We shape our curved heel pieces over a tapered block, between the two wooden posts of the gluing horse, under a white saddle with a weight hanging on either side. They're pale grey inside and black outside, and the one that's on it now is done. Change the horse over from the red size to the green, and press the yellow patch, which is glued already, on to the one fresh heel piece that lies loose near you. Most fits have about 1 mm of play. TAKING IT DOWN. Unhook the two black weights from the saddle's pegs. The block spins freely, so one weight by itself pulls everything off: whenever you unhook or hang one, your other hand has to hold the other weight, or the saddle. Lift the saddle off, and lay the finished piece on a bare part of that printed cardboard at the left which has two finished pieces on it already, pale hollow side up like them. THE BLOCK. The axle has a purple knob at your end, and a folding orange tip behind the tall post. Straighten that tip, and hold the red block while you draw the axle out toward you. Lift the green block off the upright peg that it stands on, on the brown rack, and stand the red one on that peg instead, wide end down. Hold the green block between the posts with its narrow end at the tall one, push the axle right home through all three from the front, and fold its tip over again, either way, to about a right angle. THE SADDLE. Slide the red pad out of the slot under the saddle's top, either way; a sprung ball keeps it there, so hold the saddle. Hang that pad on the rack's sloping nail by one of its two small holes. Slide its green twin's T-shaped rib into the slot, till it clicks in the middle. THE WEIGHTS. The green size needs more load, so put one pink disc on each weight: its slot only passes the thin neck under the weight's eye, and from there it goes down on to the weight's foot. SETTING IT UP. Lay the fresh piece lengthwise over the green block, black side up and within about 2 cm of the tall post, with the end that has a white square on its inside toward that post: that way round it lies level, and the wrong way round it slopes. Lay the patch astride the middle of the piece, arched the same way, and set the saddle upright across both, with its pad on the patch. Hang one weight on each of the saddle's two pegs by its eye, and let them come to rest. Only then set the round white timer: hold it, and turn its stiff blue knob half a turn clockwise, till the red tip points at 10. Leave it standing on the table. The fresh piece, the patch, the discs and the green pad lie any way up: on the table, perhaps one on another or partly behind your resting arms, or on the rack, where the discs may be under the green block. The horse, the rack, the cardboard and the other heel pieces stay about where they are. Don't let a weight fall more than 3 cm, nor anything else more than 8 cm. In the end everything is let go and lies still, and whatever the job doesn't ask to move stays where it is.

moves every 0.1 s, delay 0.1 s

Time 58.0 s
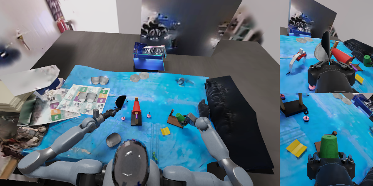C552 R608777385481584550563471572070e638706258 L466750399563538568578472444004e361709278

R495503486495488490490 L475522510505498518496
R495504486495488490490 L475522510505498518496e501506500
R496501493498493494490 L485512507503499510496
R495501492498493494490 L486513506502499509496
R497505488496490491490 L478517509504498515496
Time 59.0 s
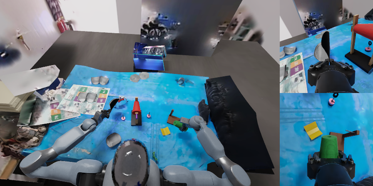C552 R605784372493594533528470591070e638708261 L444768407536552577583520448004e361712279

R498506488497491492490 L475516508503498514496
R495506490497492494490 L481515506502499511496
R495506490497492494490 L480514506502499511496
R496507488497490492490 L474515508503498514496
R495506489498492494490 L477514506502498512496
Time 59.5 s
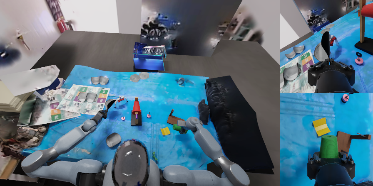C552 R605788366502596526510474596070e638708262 L432776410520554581577542452004e362713279

R495506489498492494490 L478514506501499511496
R497508487497490492490 L473515507502499513496
R495508488497492493490 L475515506501499512496
R494508489497492494490 L474515506501499512496
R495509488497491493490 L471515507502498513496
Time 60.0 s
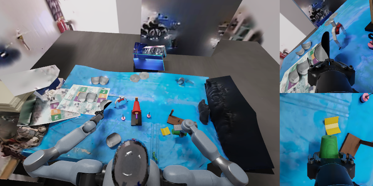C552 R603793359510597522494479598070e637710263 L420783413507555583566560455004e362715280

R495508489497491493490 L473515506501498512496
R493508488497491493490 L473515505501499512496
R494509488497491493490 L469515507501499513496
R494509488497492494490 L471516506500498512496
R494510488496492493490 L472515506501498512496
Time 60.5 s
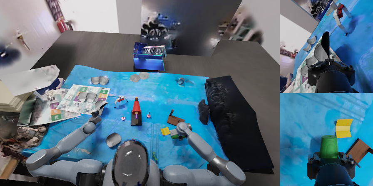C552 R601798353520596518477487596070e637712265 L405790416493553585552574458004e363718281

R494510487496491493490 L472514506502498513496
R493509488497491494490e499500506 L472515505501498512496
R497505493499495496490e500496504 L484509504500499507496
R498503495499496497490 L486505504500499505496
R499502497499496497490 L487505505501499506496
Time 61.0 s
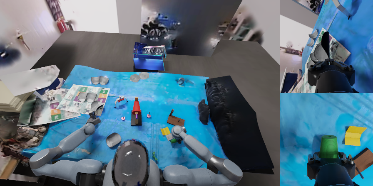C552 R599802347527595516465494593070e636713267 L394795419483549586539583461004e364721283

R498503495499496497490 L487508503500499506496
R498503496499497497490 L490506502500499505496
R498503496499497498490 L491503503501500504496
R497503497499498499490 L494503503501500503496
R499501499500498498490e501495505 L495503502
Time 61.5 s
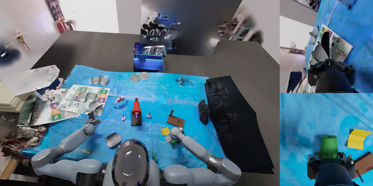C552 R598804345530594515460498592070e636714268 L388798419478546586532587462004e365723284

R499501499e501494506 L496503502500499502496
R500499500500498499490 L495502502
R500500500 L496502502500500502496
R500500500500499499490 L496501502
L499500502
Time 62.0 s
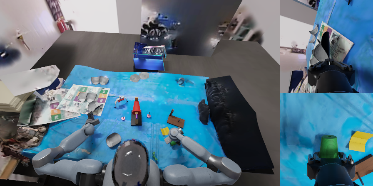C552 R598805344532594515458500591070e636713269 L386800420476545586530588462004e365723284

hold
L501499502
hold
L502500501
hold
hold
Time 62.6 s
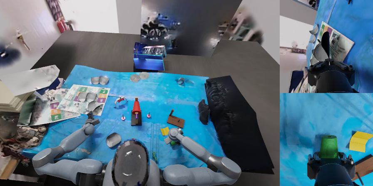C552 R598805344532594515457500590070e636713270 L386800420476545586530588462004e365724284

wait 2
R500503500500500499490 L500505500
R500507500501500498490 L500509500
R500510498 L499511499
R500510497 L498510499
R501507499500500499490 L498509499
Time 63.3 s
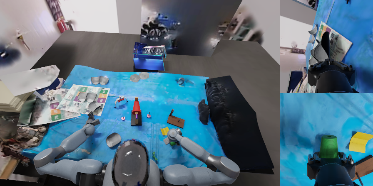C552 R598807344533593516457500590070e636714270 L386803420476545586530588462004e366725285

R501505499 L499505499
R500505497 L499504499
R501506498500500499490e500495505 L499505500
R501507498e500495506 L499507499
R502505500 L499507499
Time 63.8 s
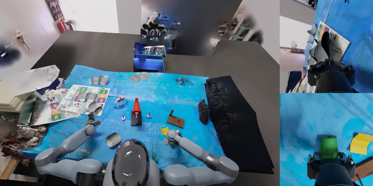C552 R598809344535592517457500590070e636715272 L386805420476545586530588462004e367727285

R502503499 L499505499
R501502499500501499514 L499503499500500500514
R500502499500501499506 L499501499500500500510
R500502499 L499501499500500500508
R501502498
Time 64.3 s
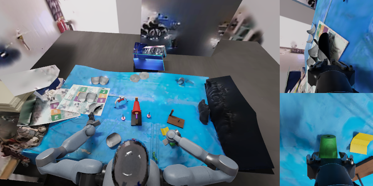C552 R598809345536592518457499590076e636714273 L386806420476545586530588462013e367727285

R501502498
R500501499
R500501499
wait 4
R497493499500500500517 L501497495
R495486497500500500517 L502494490
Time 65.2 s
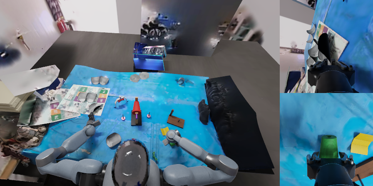C552 R598809344536592516458501591079e636714273 L386807419476545586530588462013e366727285

R489474497501499501513 L505492487
R487466496 L507491487
R488471498 L506493490
R482474506500501505460 L512485483500500498500
R476471512499503510460 L517476474500499495500
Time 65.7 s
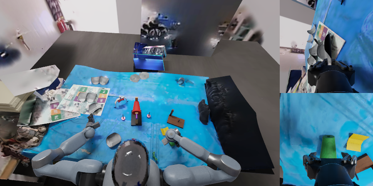C552 R592797342533593515458500591084e636710274 L387803412476546585531587462013e364721281

R477475522500504512460 L526470480501499491522
R481486523500504512460 L530471490501500488522
R483491524500503512460 L530469495501500487517
R483490523499503512460e498494510 L527468495501499487505
R483490523499504512474e498493511 L529469494501499487500
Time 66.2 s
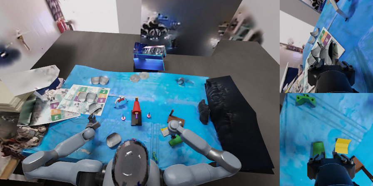C552 R580790351512599511464494593011e636707279 L399789405483550585549579463035e361711277

R485490524500504511490 L528470494502499487500
R484492522499504512500 L528470495502499487500
R482491523499504512500 L527470494501499487500
R483491523499504512500 L527469495501499487500
R482491523499504512500 L527467496502499487500
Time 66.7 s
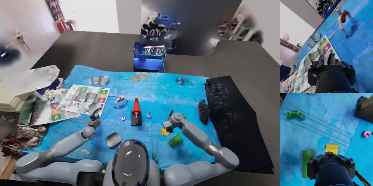C552 R571785361491599508473489596000e634707284 L410776401491553585567566466035e360703275

R483491523500504512500e497496510 L528468495502499487500
R483492522499504512500e497495510 L527468495501499488500
R485491522499504512500 L527468495501499487500
R483491522499504512500 L527467495502499487500
R483491521499504512500 L527469494502499488500
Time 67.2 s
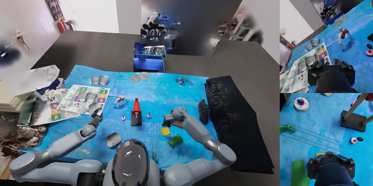C552 R561781372470595508482487597000e632707289 L423762398501553585582548470035e360697274

R482492522499504512500 L529471494500499487500
R483492522499504513500 L531472494499499487500
R483492522499504513500 L529472495500499488500
R483492522499504512500 L532477493499498488500
R481492522498504513500 L534479493497498488500
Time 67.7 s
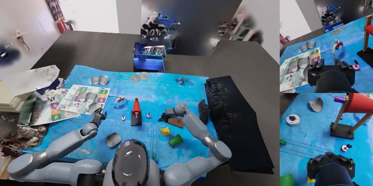C552 R552777382450586508491486599000e630711294 L436750395508554584592527473035e360700275

R483492521499504512500 L535481493497499488500
R484492522499505512500e494504511 L534482494496498489500
R481491522499504513500e492505512 L536487493494497489500
R484493521499504511500 L535487495495498489500
R484493521498504512500 L535490494494498490500
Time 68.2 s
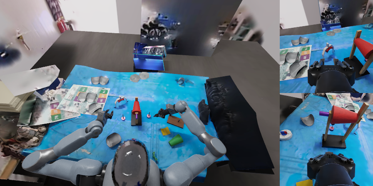C552 R542773392433574510501488599000e626715300 L453745391516561578597505476035e364716287

R481491523498504514500 L536494493492498490500
R483492521499504512500 L534496494493499491500e515509536
R484492521499504512500 L531499496492498492500e515500536
R482490523499504513500 L533502495490497493500
R484493521498504512500 L532502496491498493500
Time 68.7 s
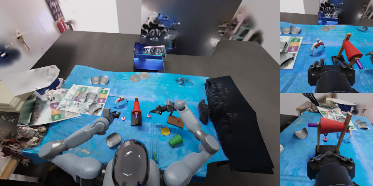C552 R532768402419557512509492599000e621721306 L469745387522570568597486482035e373724304

R484493521498505512500 L532503496491498493500e517497531
R482491523499505513500 L533506495489498493500e516492531
R483492520499504512500 L530505496491498494500
R484492520498504512500 L530505496491498493500
R484491522498504513500 L532507494489498493500e516493523
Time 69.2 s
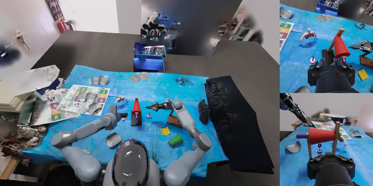C552 R523764412409539516517498599000e614727312 L485749383529578555595472490035e383725319

R484493520499504512500 L529506496490498494500e512487521
R492497512500503507500 L516501500495499497500
R495497510500502505500 L514501499496499497500
R493494512499502506500 L516502498496499496500e503487509
R492494510499502506500 L516503497495500496500e501482508
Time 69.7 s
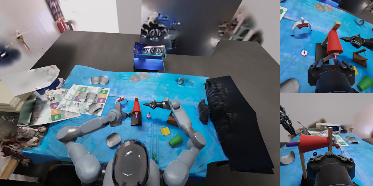C552 R517761419405526520521502598000e608732315 L496751381535582546593463496035e388723326

R494496508500502505500e491510502 L510501500497499498500
R496497507500502504500e492509502 L509500500498499498500
R496498505500501504500 L509500498498500498500e501487505
R498497505500501503500 L507500499498500499500e498483504
R498497505 L505499501499499499500
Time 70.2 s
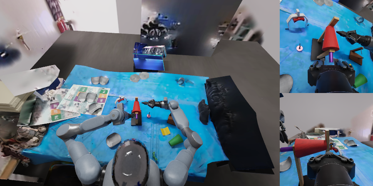C552 R515760422404520522523504597000e604735317 L500752380536583542592460500035e389718329

R497497504500501502500 L506500500498500499500
R497496504500501503500 L507501499498500499500
R498496504500501503500 L506500500e500490503
R499499503 L504499500e498490501
R500499502 L501498501
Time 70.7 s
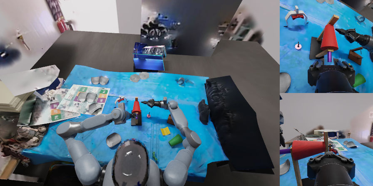C552 R514760423404517523524505597000e603736318 L502753380537584540591459501035e389715330

hold
R500498500
R500498500
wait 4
L504506504
L508512507500500499500
L506511504
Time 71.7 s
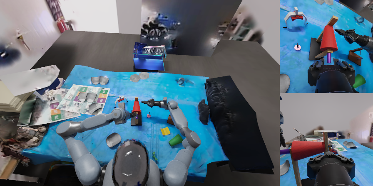C552 R514759423404517523524505597000e602736318 L504754382538583541591458501035e390714331

L504510503
L505509505e503497503
L504509502e501495503
L502506503
L503505504
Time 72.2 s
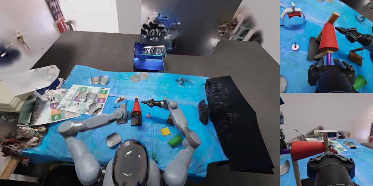C552 R514759423404517523524505597000e602736318 L505758383538583540591458501035e391714332

L503506503
L502505502
L502505501
L502505502
L503506502
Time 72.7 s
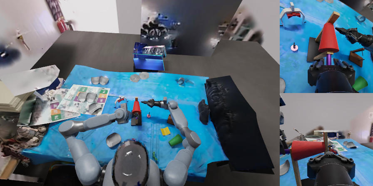C552 R514759423404517523524505597000e603736318 L506760384538583540591458501035e391715332

L503506502e502497502
L502505501e501496502
L500501501500500500473
L500500500499500500473
L500500500499500500480
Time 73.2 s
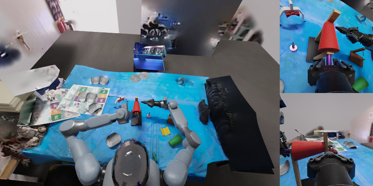C552 R514759423404517523524505597000e603736318 L507762385538584540591458501020e391714333

L500500500500500500489
L500500501500500500489
L500500500500500500489
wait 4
L501499500500500492490
L503498500501500484490
L502498500501500481490
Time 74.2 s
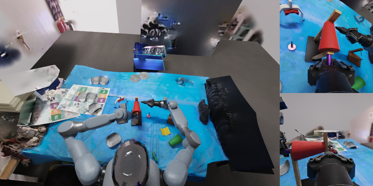C552 R514759423404517523524505597000e603736318 L508762385547579540586448501020e388716328

L502498500500500481490
L502498500500500481490e480520466
L502498500501500482490e483520467
L502498500501500481490
L501498500500500481490
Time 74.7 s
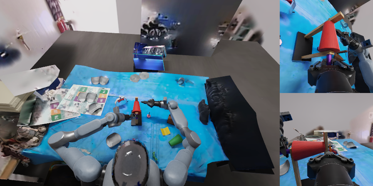C552 R514759423404517523524505597000e603736318 L509761385571558540563423500020e377723312

L501498500500499481490
L501498500500499481490
L501498500500500481490
L500498500500500482490
L500498501500500482490e501517485
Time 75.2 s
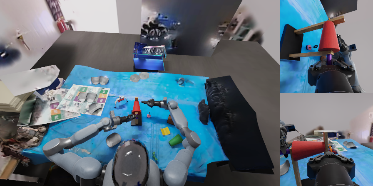C552 R514759423404517523524505597000e603736318 L510759385586531541533406500020e372727301

L500498501500500481490e503520487
L500498501500499480490
L499499501500500481490
L499499501500500481490
L499499502500499481490
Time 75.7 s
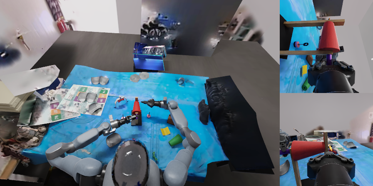C552 R514759423404517523524505597000e603736318 L510757385592499540499400499020e375736296

L499499501500499482490
L499499501500500482490
L499500501499500489490e512519497
L499502502499500497490e505509497
hold
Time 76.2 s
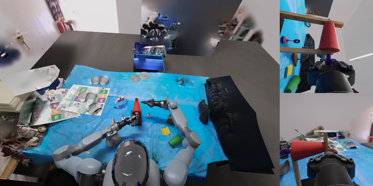C552 R514759423404517523524505597000e602736318 L510756384589478540476403500020e380745295

hold
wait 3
R496499501500500498500
R491498503500499496500
R488496503500499494500
R488496504500499494500
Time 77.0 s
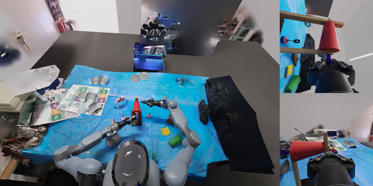C552 R511759424405521522524505597000e602735319 L510756385589478540476403500020e380745295

R491498505501499496500
R493499509500500497500
R496501512
R498500513
R499502512
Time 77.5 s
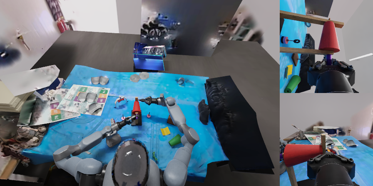C552 R508757428406525522523504597000e599732323 L510756385589478540476403500020e380745295

R498502512
R499502508
R497501506
R496501506
R495500506
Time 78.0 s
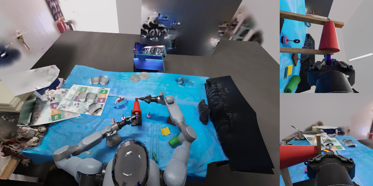C552 R506758432406525522524504597000e595731327 L510756385589478540476403500020e380745295

R495501505
R495501504
R493501503
R495501502
R498501502
